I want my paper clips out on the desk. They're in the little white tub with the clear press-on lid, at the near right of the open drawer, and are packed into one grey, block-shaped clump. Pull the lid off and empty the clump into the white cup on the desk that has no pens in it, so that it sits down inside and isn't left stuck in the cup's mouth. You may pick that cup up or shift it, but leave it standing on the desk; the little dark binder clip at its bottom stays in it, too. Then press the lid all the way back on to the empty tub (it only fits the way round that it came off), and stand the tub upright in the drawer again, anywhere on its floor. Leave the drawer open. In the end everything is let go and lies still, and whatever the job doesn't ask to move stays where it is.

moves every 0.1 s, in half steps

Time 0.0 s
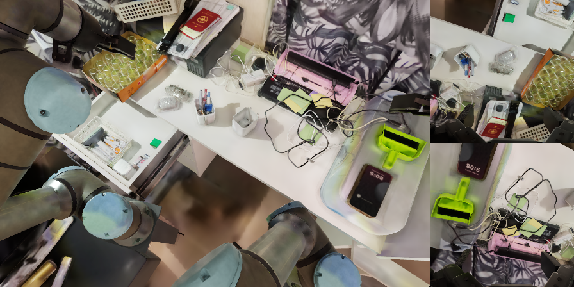C565 R611616325511588547403499524087 L438614368515587546404502527088

L496514495498502501500
L489526489496502501500
L478560477491506504500
L470580467490508506500
L459612456486510508500
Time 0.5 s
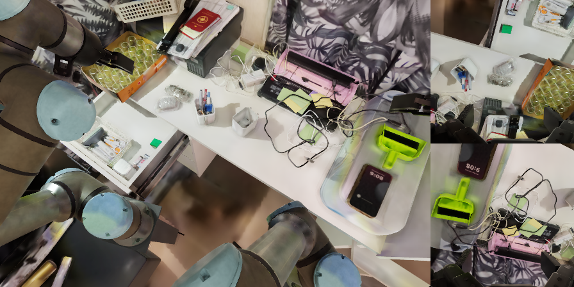C565 R611616325511588547403499524087 L434626363514590541405500531088

L453624452484512509500
L449634449481512507500
L449632449482512509500
L451632448482512509500
L451632448482512509500
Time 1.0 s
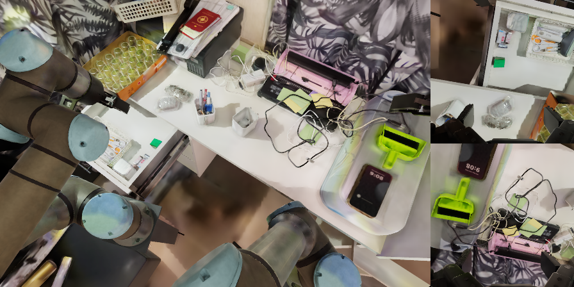C565 R611616325511588547403499524087 L422656351510596526408499540088

L451632447481514507500
L449632447482512509500
L449634447480514510500
L449632449480512510500
L449632449480512510500
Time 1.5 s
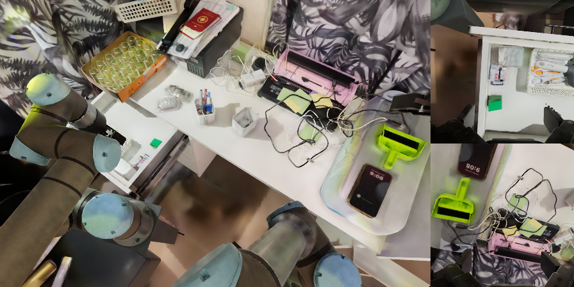C565 R611616325511588547403499524087 L411687339505599511413499549088

L452632450482512509500
L459628458486510508500
L466622464487508505500
L478602478493504503500
L486588486494504502500
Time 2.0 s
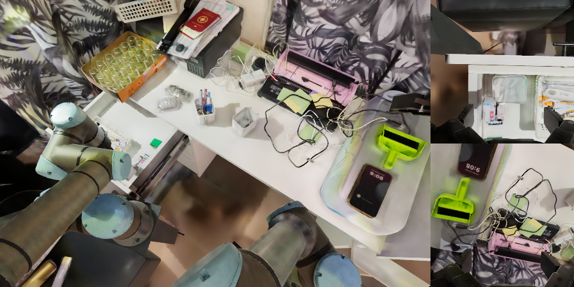C565 R611616325511588547403499524087 L403714332500600501416500555088

L496560495
L499542496
L499516498
L497508499
hold
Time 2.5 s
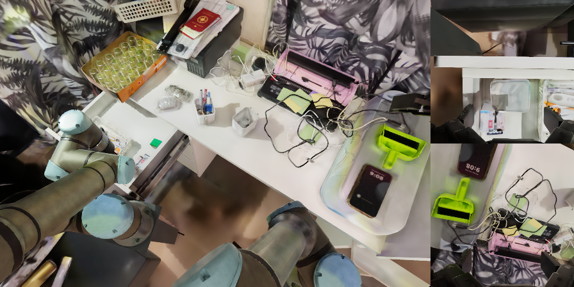C565 R611616325511588547403499524087 L402721331500600500417500555088

hold
hold
hold
L500506500
L498514501
L496534501
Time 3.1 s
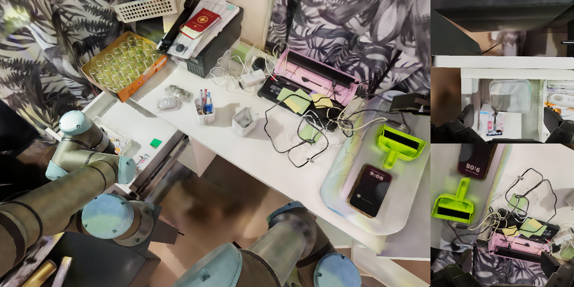C565 R611616325511588547403499524087 L402723331500600500417500555088

L494546500
L493560499
L494564500
L496560500
L497552499
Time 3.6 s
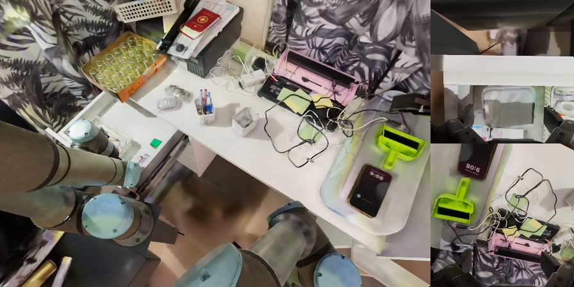C565 R611616325511588547403499524087 L401735332500600500417500556088

L497540499
L499532498
L500520500
L500514500
L500508500500498500460
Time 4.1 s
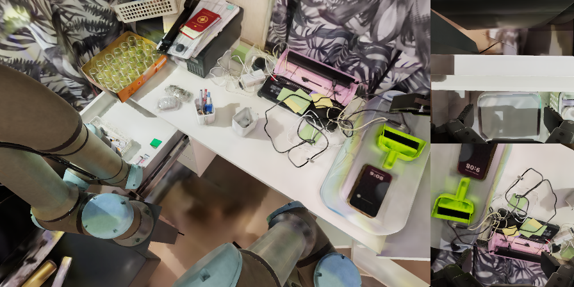C565 R611616325511588547403499524087 L401741331500600500417500555087

L500504500500498500460
L500500500500498500460
L500500500500500500460
L500500500500500500460
L500500500500500500460
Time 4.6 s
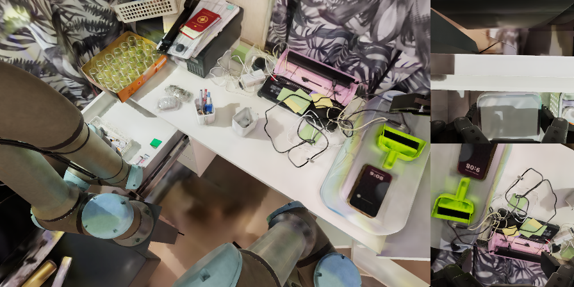C565 R611616325511588547403499524087 L401742331500600500416500555075

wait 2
R489502504502500499500 L500490500
R480506510504498500500 L500482500
R456512520510496498500 L501456504
R442516528513494499500 L502440506
R414522539519494499500 L506418509501498502490
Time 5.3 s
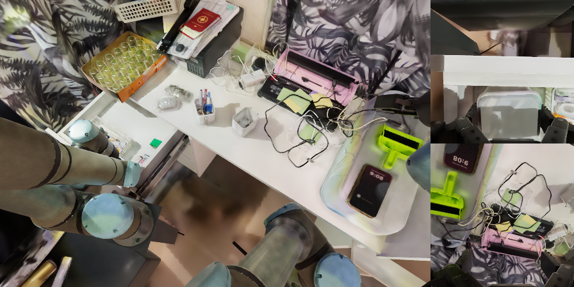C565 R603619329510585553402498522087 L401733331500600499416500555075

R400526547521492498500 L506410510499496503490
R379532557527490498500 L518404519495484509490
R369534561527490498500 L527408524491474514490
R364536563530490499500 L546416533483458526490
R363536561529490497500 L555418540479450534490
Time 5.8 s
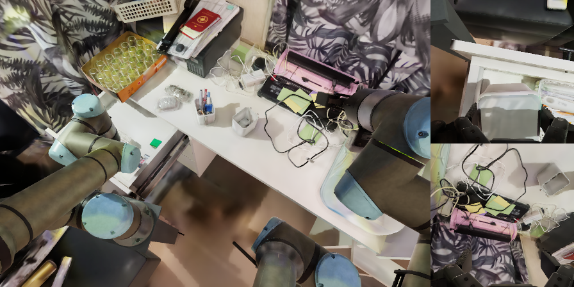C565 R575626342507571570401496514087 L407713336489599490408493537075

R363538561529488497500 L564422547475440540490
R360538560529488497500 L566422547475438540490
R359538552529488497500 L566424547473436541490
R358540544529490497500 L568422546473436539490
R359540529529490497500 L568422546473436539490
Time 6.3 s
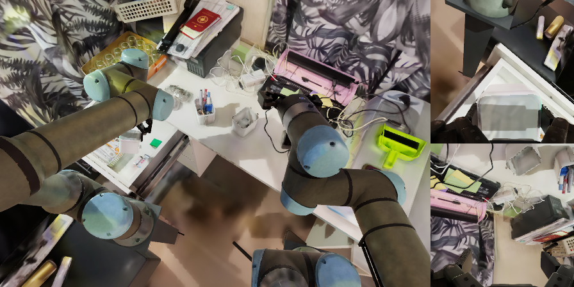C565 R543634354501552585400497504087 L422695346471586459406465494075

R356540523530490499500 L570422545473436539490
R355538509530488499500 L570422545473436541490
R352540501529488497500 L570424545473436541490
R350540491529488497500 L571424547473434541490
R350538491529490497500 L572424546473436541490
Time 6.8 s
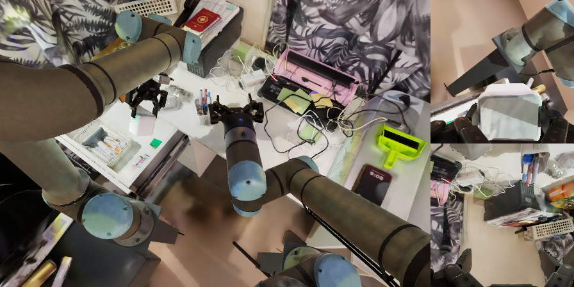C565 R509643356494531595400499494087 L438677357476564427435434463075

R350536491530488499500 L572422546473436541490
R350538491529488497500 L572422546473436539490
R361536491527490498500 L571424547473434539490
R371532491525492497500 L571424549473436539490
R396526492521492498500 L565432543474442538490
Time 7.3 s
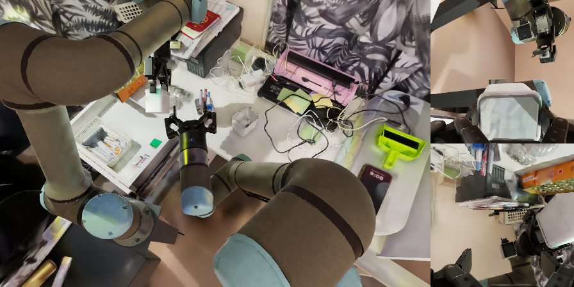C565 R477651354486509599401503486087 L454659367502542409482411458075

R413522494518492497500 L559440539477448533490
R442516495513496499500 L541458527484464524490
R458510497508498499500 L528470521491476514490
R482504499 L513486510496490506490
R494502500 L506494504499494503490
